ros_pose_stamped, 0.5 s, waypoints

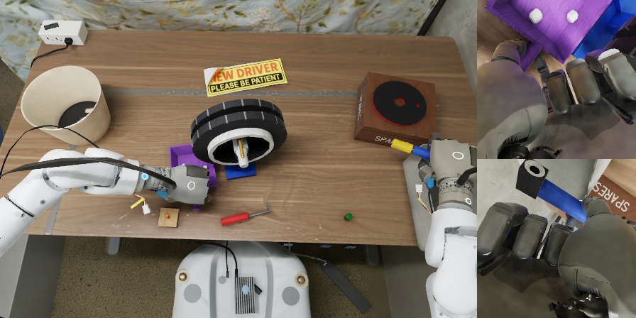R 481 -459 139, 38 -32 -87, -77 41 -49, 18, tips -33 -159 232, -32 -188 233, -9 -152 134, 12 -153 130, 32 -156 123. L 415 126 26, 37 5 -93, 14 -99 0, 15, tips -50 156 225, -51 182 227, -23 155 128, -2 156 126, 18 165 120. Camera 163 4 823, 41 0 -91, 0 -100 0
right_pose: {position: {x: 0.4810, y: -0.4589, z: 0.1386}, orientation: {x: -0.488, y: 0.834, z: -0.243, w: 0.087}}
right_gripper: {position: 0.0180}
right_thumb: {thumb_x: -0.0327, thumb_y: -0.1589, thumb_z: 0.2316}
right_index: {index_x: -0.0322, index_y: -0.1877, index_z: 0.2330}
right_middle: {middle_x: -0.0095, middle_y: -0.1518, middle_z: 0.1340}
right_ring: {ring_x: 0.0120, ring_y: -0.1532, ring_z: 0.1296}
right_little: {little_x: 0.0321, little_y: -0.1561, little_z: 0.1232}
left_pose: {position: {x: 0.4152, y: 0.1256, z: 0.0259}, orientation: {x: -0.980, y: -0.071, z: -0.188, w: 0.013}}
left_gripper: {position: 0.0148}
left_thumb: {thumb_x: -0.0499, thumb_y: 0.1560, thumb_z: 0.2252}
left_index: {index_x: -0.0508, index_y: 0.1817, index_z: 0.2267}
left_middle: {middle_x: -0.0231, middle_y: 0.1555, middle_z: 0.1276}
left_ring: {ring_x: -0.0022, ring_y: 0.1563, ring_z: 0.1260}
left_little: {little_x: 0.0184, little_y: 0.1645, little_z: 0.1195}

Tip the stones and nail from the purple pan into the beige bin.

right_pose: {position: {x: 0.4855, y: -0.4197, z: 0.1310}, orientation: {x: -0.636, y: 0.710, z: -0.287, w: 0.098}}
right_gripper: {position: 0.0000}
left_pose: {position: {x: 0.4151, y: 0.1255, z: 0.0259}, orientation: {x: -0.980, y: -0.071, z: -0.188, w: 0.013}}
left_gripper: {position: 0.0000}
left_index: {index_x: -0.0508, index_y: 0.1816, index_z: 0.2266}
